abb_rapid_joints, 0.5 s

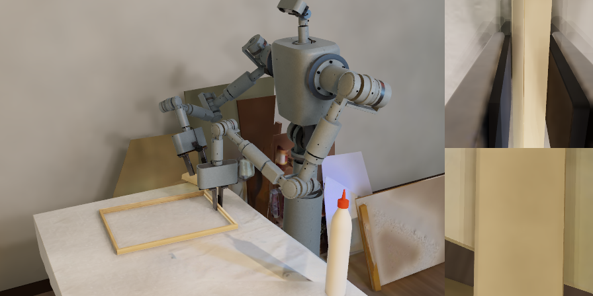R joints 140 -63 -125 -90 72 108 -74, 375 -197 60, -19 38 -91, 89 45 0, 79. L joints -114 -100 150 -97 -12 114 21, 384 70 16, 0 0 -100, -100 -7 0, 12. Camera 945 1679 875, -32 -88 -34, -94 34 0
T_ROB_R: MoveAbsJ [140.1,-63.1,-124.6,-89.8,72.3,107.6,-74.2], vmax, fine, tool0;
T_ROB_R: g_MoveTo 79.3;
T_ROB_L: MoveAbsJ [-113.8,-100.4,150.5,-97.0,-11.6,114.4,21.0], vmax, fine, tool0;
T_ROB_L: g_MoveTo 12.3;

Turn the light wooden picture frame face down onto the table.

T_ROB_R: MoveAbsJ [139.8,-63.3,-125.3,-88.4,71.6,106.6,-74.7], vmax, fine, tool0;
T_ROB_R: g_MoveTo 79.7;
T_ROB_L: MoveAbsJ [-113.8,-99.9,150.8,-97.1,-11.8,114.1,20.6], vmax, fine, tool0;
T_ROB_L: g_MoveTo 45.0;
